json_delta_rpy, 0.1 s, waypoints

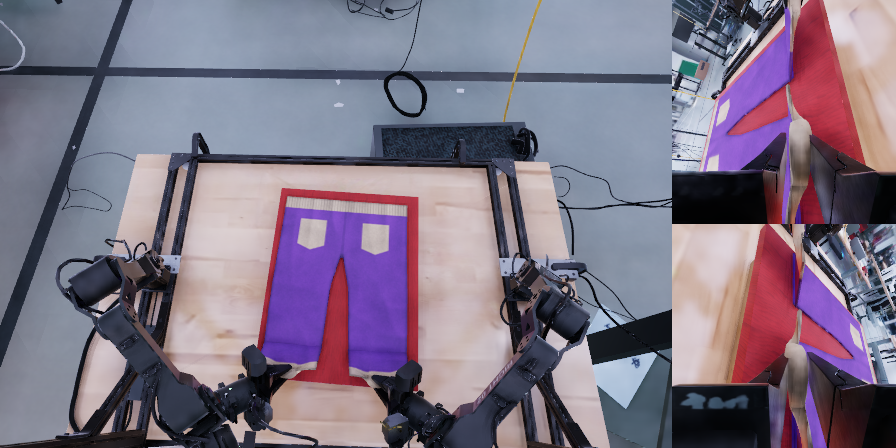R -234 -85 133, 51 71 -48, 70 -1 72, 12. L -220 101 136, 44 -75 -48, -70 5 -72, 12. Camera -274 -15 1020, 40 2 -92, 3 -100 -1

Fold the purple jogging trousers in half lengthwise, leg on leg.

{"right": {"position": {"x": -2.8, "y": 0.5, "z": -5.7}, "rotation": {"roll": 0.0, "pitch": -0.2, "yaw": 0.1}, "grip": 0.00}, "left": {"position": {"x": -2.3, "y": -0.2, "z": -5.1}, "rotation": {"roll": 0.1, "pitch": -0.8, "yaw": 0.0}, "grip": 0.00}}
